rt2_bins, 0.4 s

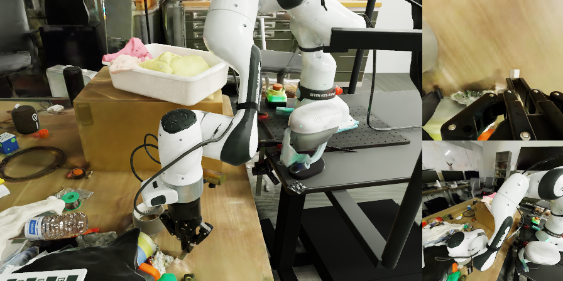R 481 462 39, -2 -2 -100, -83 56 1, 14. Camera 496 1032 659, -11 -86 -50, -99 13 0

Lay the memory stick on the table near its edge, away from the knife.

0 115 98 132 118 120 92 255
